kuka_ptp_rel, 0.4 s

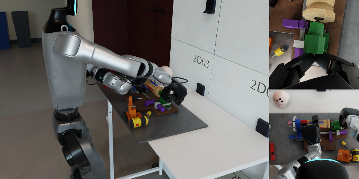R joints -66 -35 80 32 18 35 3, 383 -101 48, -21 29 -93, 97 18 -17, 0, tips -13 84 122, -12 91 121, -50 44 59. L joints -33 3 -56 30 19 50 68, 376 25 69, 75 -19 -64, 66 4 75, 35, tips 10 62 124, 12 106 131, 46 41 54. Camera -90 -920 514, 34 85 -40, 93 -37 1

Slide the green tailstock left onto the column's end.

R: PTP_REL {A1 -0.04, A2 0.26, A3 0.03, A4 0.05, A5 0.05, A6 0.16, A7 -0.06}
L: GRIP(0.0)
